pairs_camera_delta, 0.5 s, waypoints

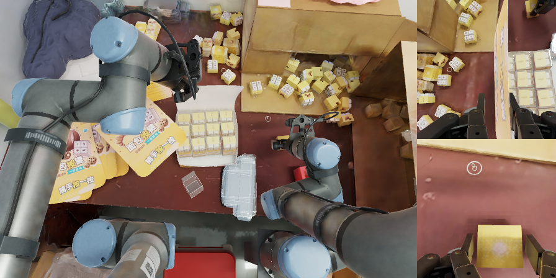R 280 9 998, -6 -10 99, 100 -9 5, 58. L -40 -151 731, 40 5 92, 5 100 -8, 25. Camera 968, 1 -36 -93

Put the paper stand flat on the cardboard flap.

R: position x=+0 y=+2 z=+5 rotation rx=+0.1 ry=+0.0 rz=+0.0 grip=-1 | L: position x=+0 y=+0 z=+0 rotation rx=-0.1 ry=+0.0 rz=-0.1 grip=+1
